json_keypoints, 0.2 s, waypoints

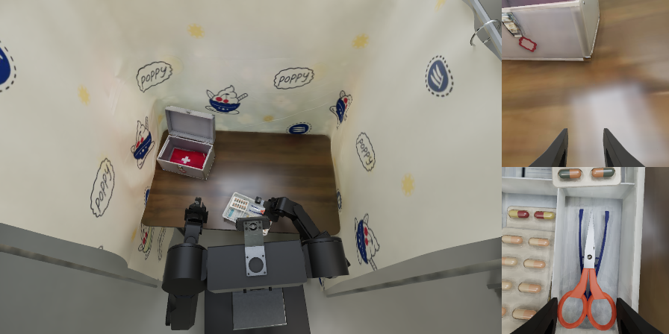R 305 -83 48, 17 37 -91, 90 -43 0, 46. L 353 240 96, 85 -2 -53, -14 -97 -18, 29. Camera -112 20 1296, 48 -3 -88, -7 -100 0
{"right": {"points": [283.9, -127.2, 157.3, 274.9, -68.7, 47.9, 334.3, -97.2, 47.6]}, "left": {"points": [250.9, 243.2, 159.6, 349.3, 216.3, 91.8, 356.4, 264.0, 100.9]}}

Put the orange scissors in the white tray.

{"right": {"points": [285.2, -127.0, 157.4, 277.1, -69.4, 47.7, 334.8, -96.8, 47.6]}, "left": {"points": [251.4, 243.6, 159.9, 349.9, 216.7, 92.2, 356.9, 264.2, 101.1]}}
